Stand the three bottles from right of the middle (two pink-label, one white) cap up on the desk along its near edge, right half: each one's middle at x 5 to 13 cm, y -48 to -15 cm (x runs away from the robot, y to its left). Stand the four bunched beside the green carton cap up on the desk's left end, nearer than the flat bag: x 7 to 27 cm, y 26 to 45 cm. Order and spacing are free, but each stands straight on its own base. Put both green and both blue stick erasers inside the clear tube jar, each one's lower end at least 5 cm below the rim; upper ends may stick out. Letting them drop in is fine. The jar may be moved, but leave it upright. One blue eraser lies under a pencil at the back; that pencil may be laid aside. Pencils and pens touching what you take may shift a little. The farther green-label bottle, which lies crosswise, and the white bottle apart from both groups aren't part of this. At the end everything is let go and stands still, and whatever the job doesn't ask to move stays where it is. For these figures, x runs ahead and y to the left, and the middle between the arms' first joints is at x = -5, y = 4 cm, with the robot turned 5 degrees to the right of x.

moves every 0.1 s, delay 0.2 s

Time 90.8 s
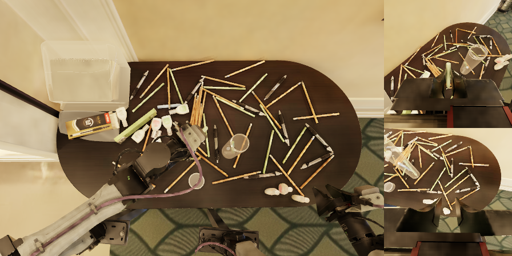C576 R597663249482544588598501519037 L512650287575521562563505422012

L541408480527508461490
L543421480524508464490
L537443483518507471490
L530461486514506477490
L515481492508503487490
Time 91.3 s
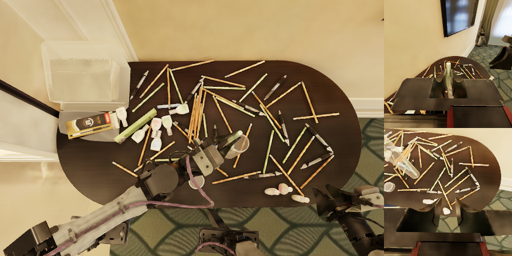C576 R597663249482544588598501519037 L533631280583478551553505416012

L506494496504501494490
L499490498503500496490
L497489498503500496490
L497488498503500496490
L497488498503500496490
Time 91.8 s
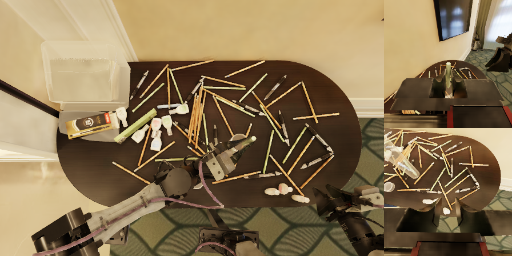C576 R597663249482544588598501519037 L541635278584472547550505414012

L497487498503500496490
L496487498503500496490
L496487498503500496490
L497488498503500496490
L497488498502500496490
L498490499502500497490
L498494499
L499496499
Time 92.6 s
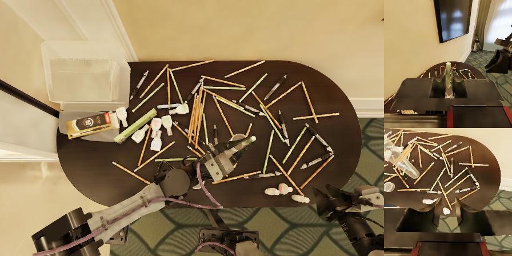C576 R597663249482544588598501519037 L540634278583469547550505414012

L499497499
L499498499
hold
L499498500
L499497500
L500497500
L500497500
L500497500
L500497500
L500497500
L500498500
L500498500
L500498500
L500498500
L500498500
L500498500500500500528
L500498500500500500528
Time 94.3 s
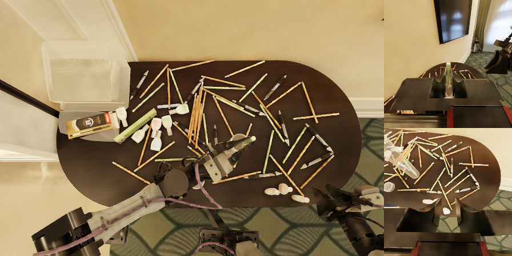C576 R597663249482544588598501519037 L540633278583468546550505414012

L500498500500500500523
hold
hold
hold
hold
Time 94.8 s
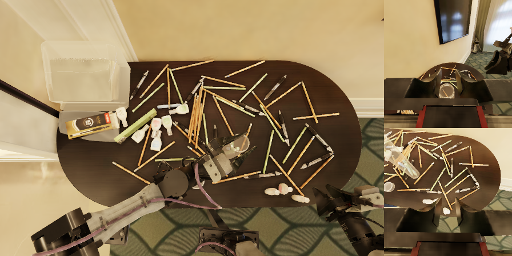C576 R597663249482544588598501519037 L540633277583468546550505414038

hold
hold
hold
hold
hold
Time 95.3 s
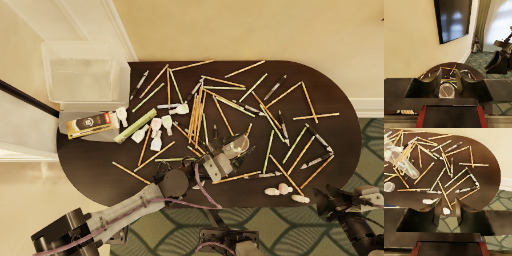C576 R597663249482544588598501519037 L540633277583468546550505414038

hold
hold
L498503504495498502479
L496508509490496504479
L487512518484492507486
L478516525480489508500
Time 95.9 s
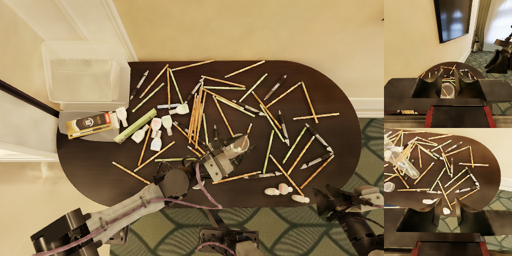C576 R597663249482544588598501519037 L540634278583470547551505414025

L467524533477485510500
L459531541475481511500
L451542547473478512500
L447550549472476513500
L444556550472475514500
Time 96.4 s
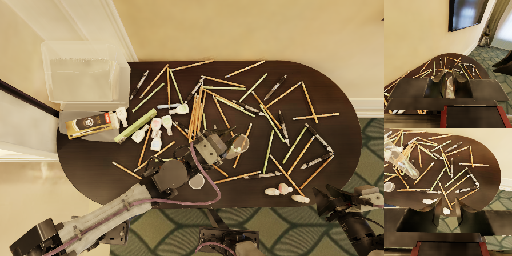C576 R597663249482544588598501519037 L530637286577490563562493422018

L442558549472474514500
L442559546473473513500
L442562545473472513500
L443569544472472514500
L444578543471472515500
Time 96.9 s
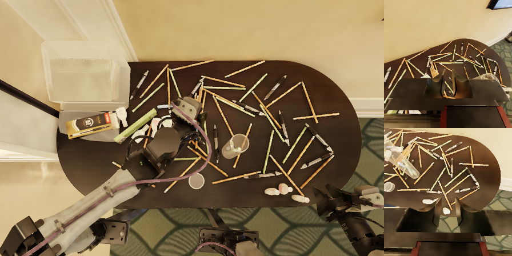C576 R597663249482544588598501519037 L509650305554521582584484449018

L444584540470472516500
L444583537471472516500
L450576534474474514500
L454570530477476513500
L463564525481481510500
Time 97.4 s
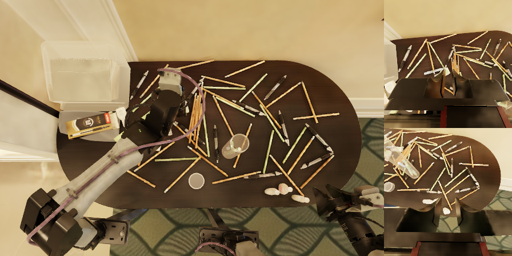C576 R597663249482544588598501519037 L491669324521551583598487484018

L469561522485485509500
L477556516489490507500
L484552513491494505500
L489546507493496504500
L491540504494497504500
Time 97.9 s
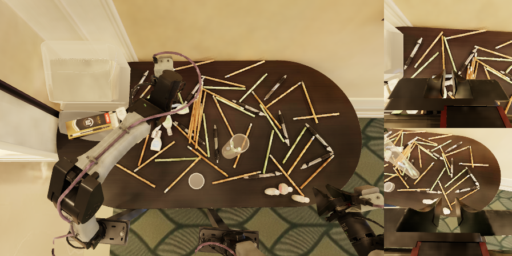C576 R597663249482544588598501519037 L481684335502564576600494502018

L493533502495497503500
L493529502495497503500
L493526502496497503500
L493526502496497502500
L492528500495497503500
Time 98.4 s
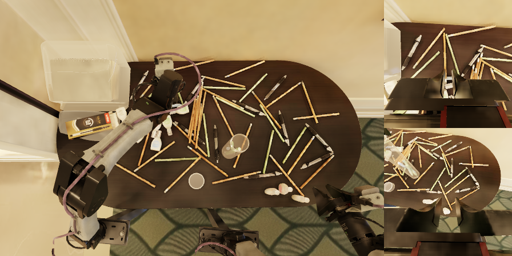C576 R597663249482544588598501519037 L480688336501566575600495503018

L492528500495497503500
L493525500496497503500
L494515500498498502500
L496504500
L498499500
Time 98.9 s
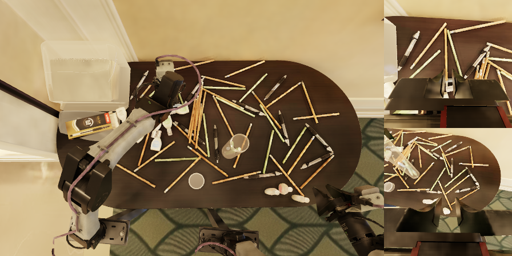C576 R597663249482544588598501519037 L479695336498569572600497505018

hold
hold
hold
hold
L498500500500499499500
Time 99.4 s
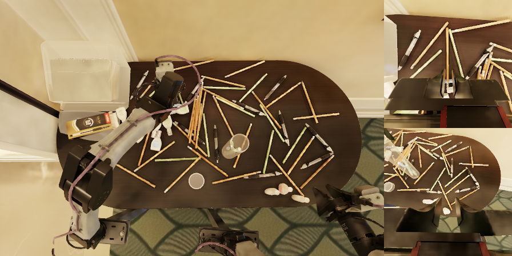C576 R597663249482544588598501519037 L478695337497569572600498506018

L497500501500498498500
L496505501499498499500
L497510500498499500500
L499513500
L500516499497501502500
L500518499497501502500
L501517499497501502500
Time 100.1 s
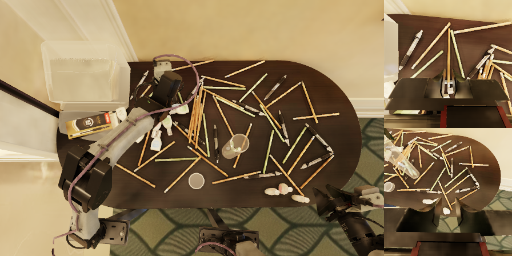C576 R597663249482544588598501519037 L477696337496569572600497508018

L501513500
L501510500
L501507501
L501507501
L501507501
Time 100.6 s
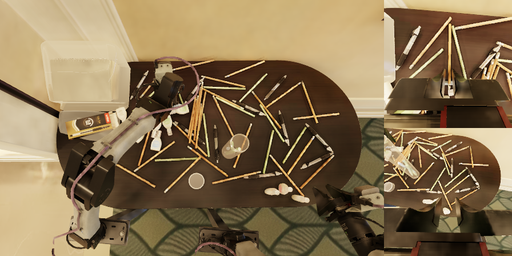C576 R597663249482544588598501519037 L477699337495571571600499508018

L502507501
L502507501
L502505501
L502502501
L502498502
L502496502
L502497501
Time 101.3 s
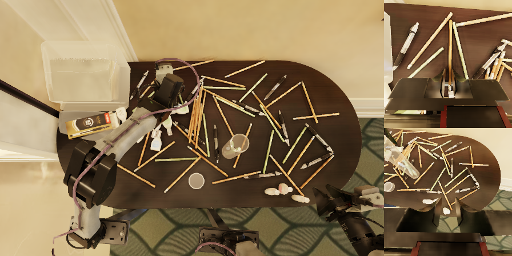C576 R597663249482544588598501519037 L477702336495572569600500508018

L502497501
L502497501
L501497501
L501498501
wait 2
L501499500500500500482
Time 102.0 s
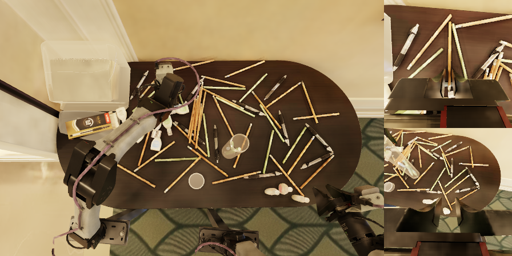C576 R597663249482544588598501519037 L477701337495571570600499508018

L501499500500500500482
L500499500500500500492
L500501499499500500494
L500501499499500500494
L500501499499500500494
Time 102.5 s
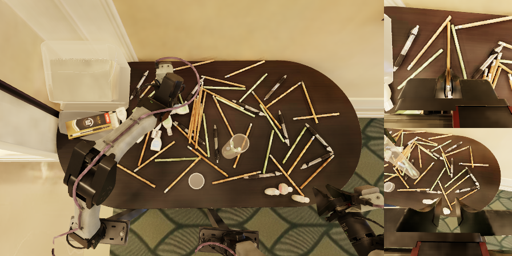C576 R597663249482544588598501519037 L477700337495571570600499508006

L499502498
L499502498
L499503498
L499502498
L499502498
L499502498
L500502498
L500502499
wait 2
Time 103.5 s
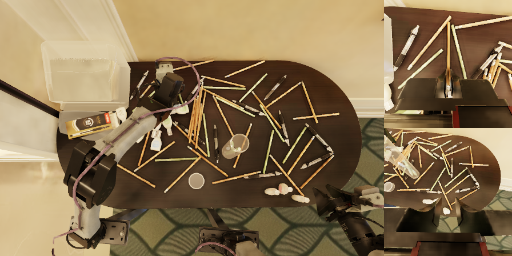C576 R597663249482544588598501519037 L477700337495571570600499508006

hold
L500498499
L501495500501500499494
L500492502
L500489504503500498494
L500487509504499498494
L499487514504499497494
L499489519505498497494
L498495521504498498494
L498505515
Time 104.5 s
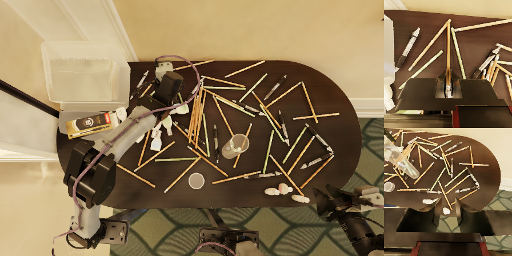C576 R597663249482544588598501519037 L477698339495570571600498509006

L498510510
L499509506500499500494
L500505506
L500501505
L499501503
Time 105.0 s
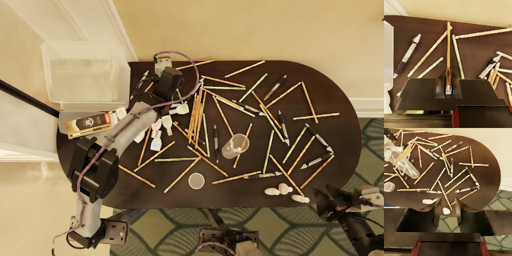C576 R597663249482544588598501519037 L477700343494569572599497510006

L499501502
L499501503
L499501503
L499501502
L500501502
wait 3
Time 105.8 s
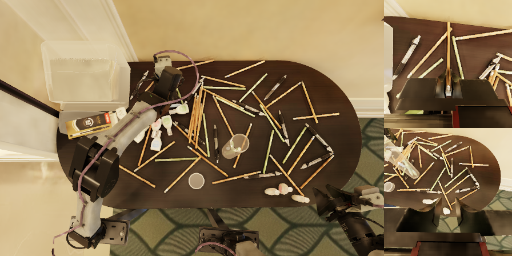C576 R597663249482544588598501519037 L477700344494569572599497511006

hold
hold
L500500500500500500515
L499500500499500500515
L499500500499500500513
hold
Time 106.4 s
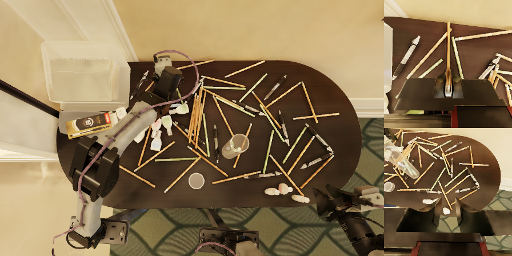C576 R597663249482544588598501519037 L477700344495569572599497511014

L500497497499502501500
L501493494498504501500
L501489489496509503500
L500484484494514506500
L498483476488528513500
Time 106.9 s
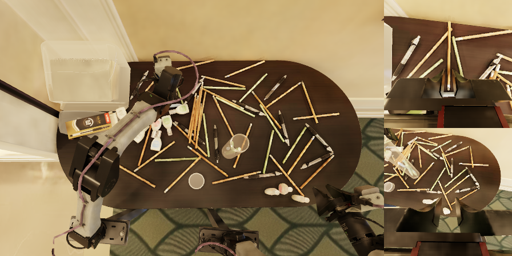C576 R597663249482544588598501519037 L477701344495569572599497510020

L496479470483540519500
L494477465480549521500
L495476463479553521500
L496476463481556517500
L498477463482558514500
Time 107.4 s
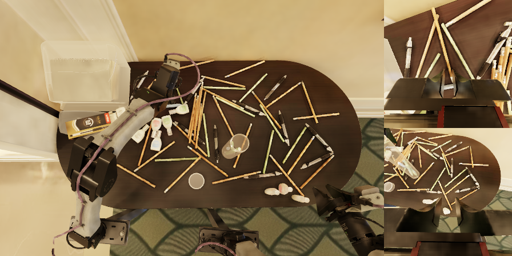C576 R597663249482544588598501519037 L476701338505580559596513474020

L498482462482559511500
L499484463482560508500
L500489465484559503500
L500498465483559500500
L499508467483550498500
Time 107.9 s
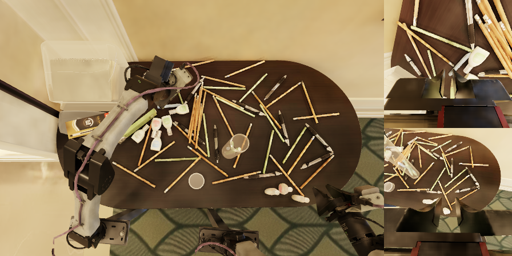C576 R597663249482544588598501519037 L475695330523591534557516420020

L499511472485543497500
L499511480490526498500
L500508489494512499500
L501504490495505500500
L502502491496503499500
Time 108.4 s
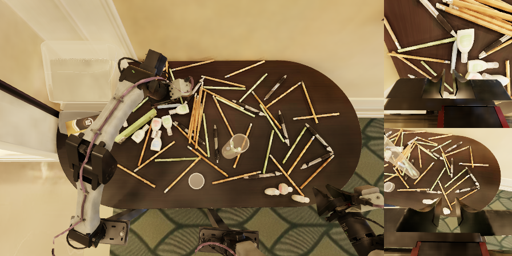C576 R597663249482544588598501519037 L474697328534593512514507401020

L502500490496503499500
L502499489496503499500
L501499488495503499500
L501499488495503499500
L501499489496503499500
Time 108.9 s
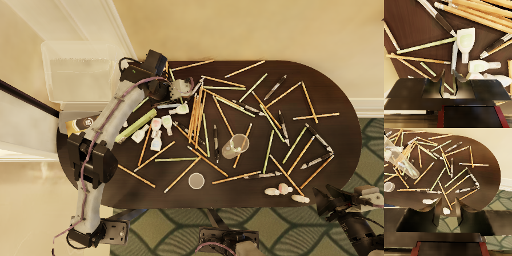C576 R597663249482544588598501519037 L474698328534593511512507401020

L501499491496502500500
L501499494
L501498496
hold
hold
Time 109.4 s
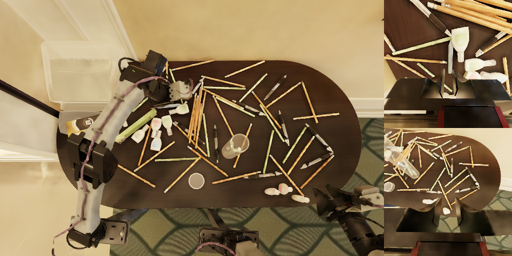C576 R597663249482544588598501519037 L474697326535593507510503401020

L500502501
L500502501
hold
hold
hold
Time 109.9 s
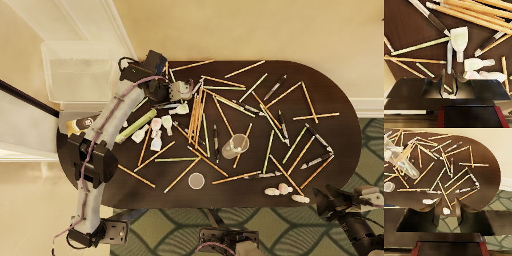C576 R597663249482544588598501519037 L474697325535594506510503401020

L501505500
L502511499499501501500
L502514499
L500516499498500501500
L501513500
L501511501499500501500
L501509501
L502508501
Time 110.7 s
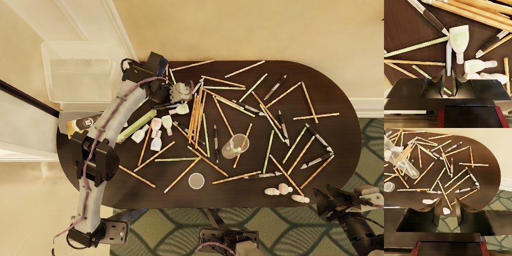C576 R597663249482544588598501519037 L474701325534594503510500400020

L502503502
L502501503
L502501503
L502500503
L502500502
L501500501
L501501501
L501501501
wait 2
L499501498
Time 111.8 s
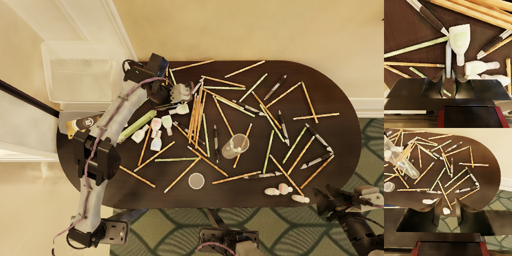C576 R597663249482544588598501519037 L474703325534594503510499400020

L498501497
L498501497
L498500497499500501479
L498499497499500501479
L498499498499500501488
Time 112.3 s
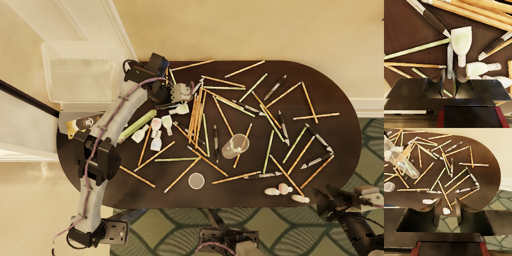C576 R597663249482544588598501519037 L475703325534594504510500400016

L498499498499500500488
L498494499500500500488
L499490501502500499490
L500476507507498498490
L502462513512496497490
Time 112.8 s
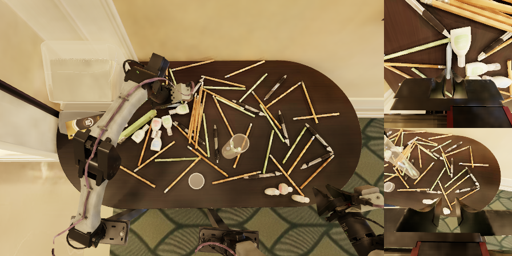C576 R597663249482544588598501519037 L475703325534594504510500400012

L514441514521493492490
L527420515529490488490
L544398505537486479490
L557384502544484471490
L561385492542484463490
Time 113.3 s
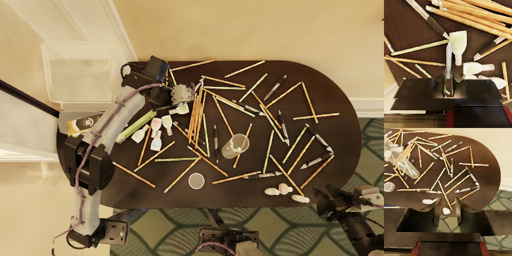C576 R597663249482544588598501519037 L478696324537592515514511402012

L561387490541484457490
L559393487536486451490
L557394483532488448490
L557391479528491443490
L555386475525493439490
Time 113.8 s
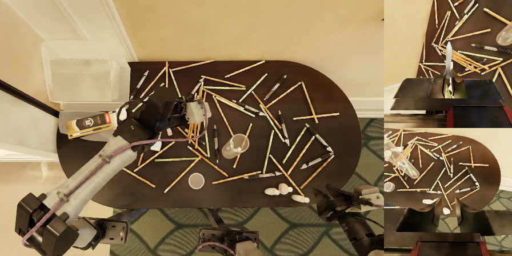C576 R597663249482544588598501519037 L500668309562560551534538414012

L552384470520497436490
L548384467517500434490
L543392466512503435490
L538403465508505436490
L535435470503506447490
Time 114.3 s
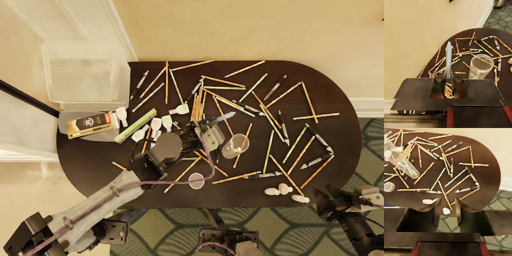C576 R597663249482544588598501519037 L524647294582507557553526419012

L532464474499507459490
L520490485497505477490
L509501494498502489490
L499497502499499494490
L496497504500498496490
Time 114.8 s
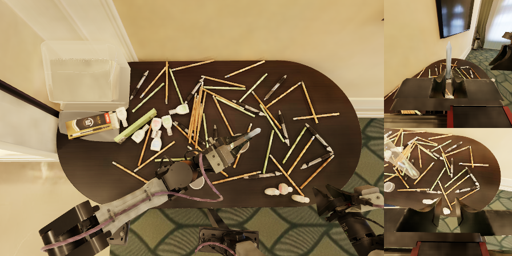C576 R597663249482544588598501519037 L541641281584474548550503414012

L496495504500498495490
L496492504500498495490
L496489504501498494490
L496486504501498494490
L496486504501498494490
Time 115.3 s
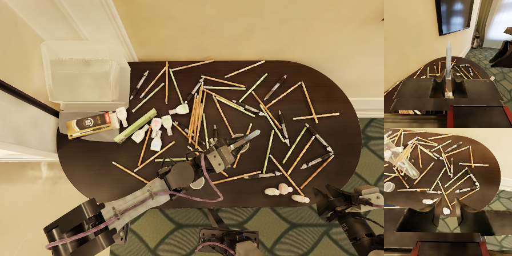C576 R597663249482544588598501519037 L541644281584476548550502413012

L496486504501498494490
L496487504501498494490
L496489504501498495490
L497492503500499497490
L499496502
hold
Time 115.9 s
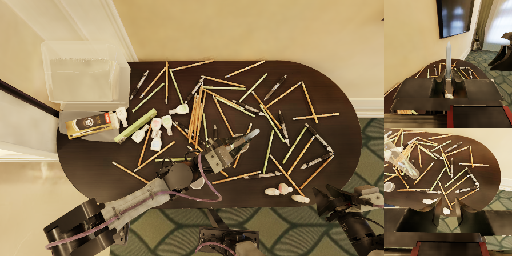C576 R597663249482544588598501519037 L541641281583472548551500414012

hold
L500499500500500500528
L500499500500500500528
L500499500500500500523
hold
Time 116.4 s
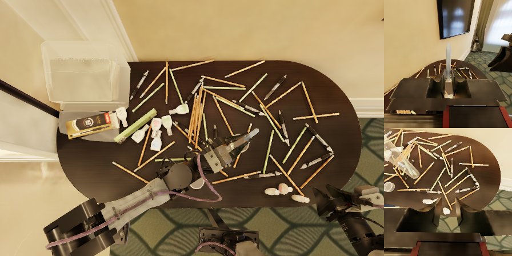C576 R597663249482544588598501519037 L541641281583471549551500414026

hold
hold
hold
hold
hold
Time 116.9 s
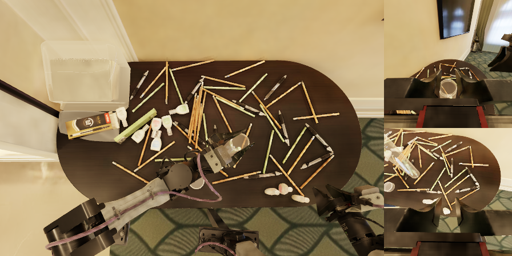C576 R597663249482544588598501519037 L541641281583471549551500414038

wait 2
L501506500495501505509
L502514500490501511509
L489514500484500517505
L476504499480499520500
L454500499478496521500
L440508498475494523500
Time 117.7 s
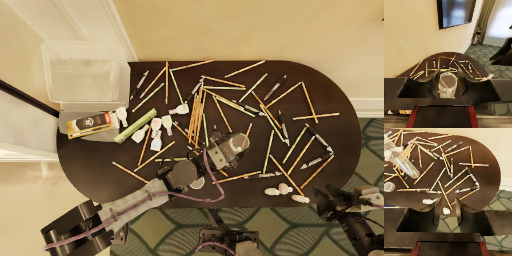C576 R597663249482544588598501519037 L540648281585487551551497414047

L429532497471492527500
L423556493466491531500
L420572489462489534500
L418578484459488534500
L419575481457487534500
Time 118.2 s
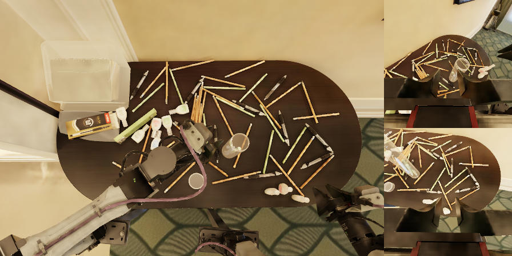C576 R597663249482544588598501519037 L516647285577521561564488424047

L421566479456486532500
L427554479455485530500
L431554477452484530500
L437557473447484531500
L441554469445484531500
